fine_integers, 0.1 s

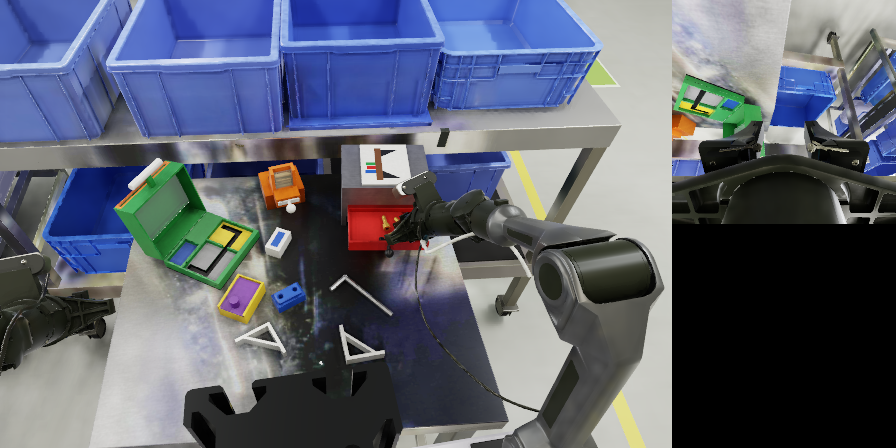R 445 -226 64, 61 27 -74, -41 91 0, 13. L 268 332 162, 64 8 -76, -12 99 1, 43. Camera -116 -6 739, 65 -9 -76, -14 -99 0
44459,-22622,6411,-4983,23606,1961,1327,26759,33228,16175,-1396,24331,644,4344

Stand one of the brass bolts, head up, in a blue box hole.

44568,-22114,8779,-4547,23659,2322,0,26758,33228,16173,-1396,24332,644,4444
